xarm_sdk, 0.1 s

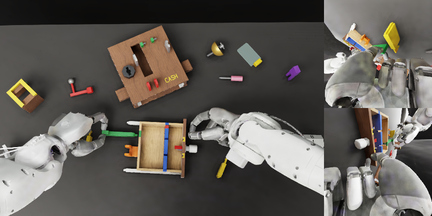R 414 -101 34, -20 79 -58, -58 38 72, 7, tips -44 -84 190, -41 -97 189, -23 -75 100, -5 -78 94, 15 -85 83. L 441 131 34, -4 -51 -86, 100 -8 0, 8, tips -37 89 190, -37 103 190, -17 77 102, 2 78 96, 21 80 84. Camera 260 -6 1026, 23 -3 -97, -11 -99 0
right.set_servo_cartesian([414.4, -100.6, 33.7, 128.7, 22.5, -148.7])
right.set_gripper_position(65)
right.move_thumb(-44.2, -83.7, 190.3)
right.move_index(-41.1, -97.4, 189.2)
right.move_middle(-23.3, -75.0, 99.7)
right.move_ring(-4.6, -78.2, 94.3)
right.move_little(15.0, -85.1, 83.4)
left.set_servo_cartesian([440.8, 130.8, 33.8, 180.0, 30.4, 85.5])
left.set_gripper_position(69)
left.move_thumb(-36.8, 88.6, 190.2)
left.move_index(-36.9, 103.1, 189.8)
left.move_middle(-16.9, 76.6, 102.1)
left.move_ring(1.9, 78.5, 95.6)
left.move_little(21.4, 80.2, 84.4)

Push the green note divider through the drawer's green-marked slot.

right.set_servo_cartesian([413.7, -97.8, 30.6, 128.9, 22.5, -148.6])
right.set_gripper_position(62)
left.set_servo_cartesian([440.9, 130.8, 33.8, 180.0, 30.5, 85.5])
left.set_gripper_position(0)
left.move_thumb(-36.9, 88.5, 190.2)
left.move_index(-36.9, 103.1, 189.7)
left.move_middle(-16.9, 76.5, 102.2)
